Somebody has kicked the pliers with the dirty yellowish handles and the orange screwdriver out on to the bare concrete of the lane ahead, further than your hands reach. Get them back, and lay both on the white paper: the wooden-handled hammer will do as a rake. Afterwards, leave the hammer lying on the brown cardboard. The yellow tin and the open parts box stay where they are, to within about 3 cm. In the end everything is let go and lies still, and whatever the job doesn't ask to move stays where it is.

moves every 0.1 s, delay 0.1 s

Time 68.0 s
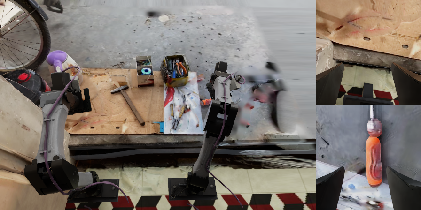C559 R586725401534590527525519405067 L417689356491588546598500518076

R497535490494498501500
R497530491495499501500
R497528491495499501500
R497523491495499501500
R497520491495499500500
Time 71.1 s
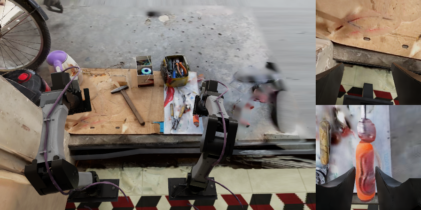C559 R558729371491593534598514487031 L417689356491588546598500518076

R491507502505493501490
R491507501504495502490
R492504501503496502490
R491503500502497502490
R492501500501497502490
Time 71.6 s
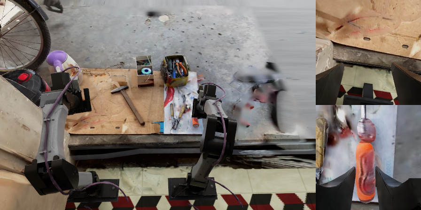C559 R558734371490592538599514493031 L417689356491588546598500518076

R492499501501497502490
R492499501501497502490
R492499501501497502490
R492499501501498502490
R492499501501498502490
R492499501501498502490
R492499501501498502490
R492499501501498502490
R493499501501498502490
R493499501501498502526
R493499500501498502526
R493499500501498502523
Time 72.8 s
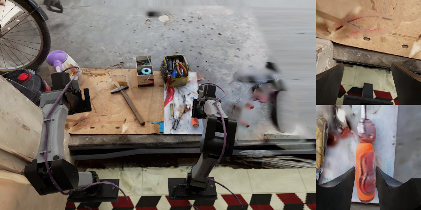C559 R557734372489592538599514494044 L417689356491588546598500518076

R496499499
R498499499
R498499499
R498499499
R498486499
R498473499
R498451497
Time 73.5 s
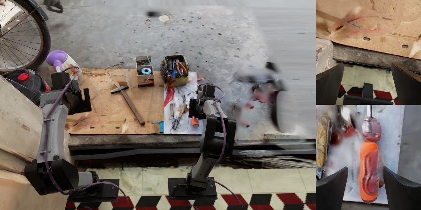C559 R556735369487593535599516494056 L417689356491588546598500518076

R500429503506499500500
R499420493510499499500
R498423481511499498500
R498437473508500499500
R499447476507500499500
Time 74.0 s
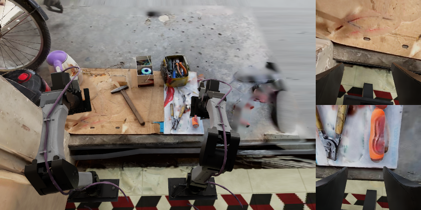C559 R554715360486593533599516494056 L417689356491588546598500518076

R500461485506500499500
R502469491506500499500
R504476497506500499500
R504480500505500499500
R504482502505500499500
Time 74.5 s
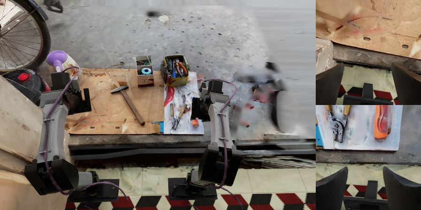C559 R553706354486593534599516495056 L417689356491588546598500518076

R504483503506501499500
R504484503506501499500
R504484503505501499500
R504484503505501499500
R504484503505501499500
R504484503505501499500
R504484503505501499500
R504484503505501499500
R504484503505501499500
R503486502505501500500
R502491501
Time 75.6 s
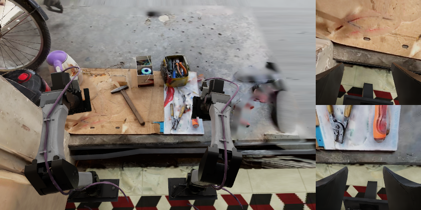C559 R553703354487592537599516496056 L417689356491588546598500518076

R501497500
hold
hold
hold
hold
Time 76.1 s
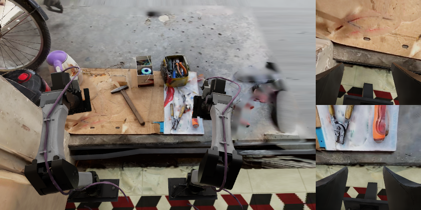C559 R554702354487591538599516495056 L417689356491588546598500518076

hold
hold
hold
hold
hold
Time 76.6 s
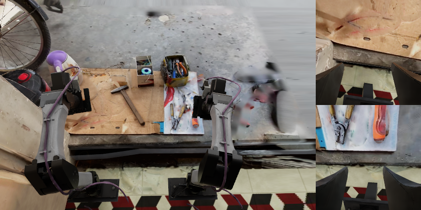C559 R554702354487591538599516496056 L417689356491588546598500518076

hold
hold
hold
hold
hold
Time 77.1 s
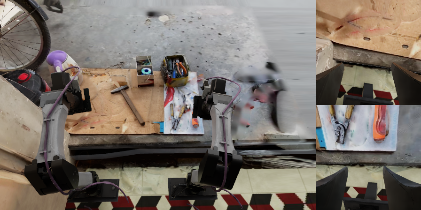C559 R554702354487591538599516496056 L417689356491588546598500518076

done
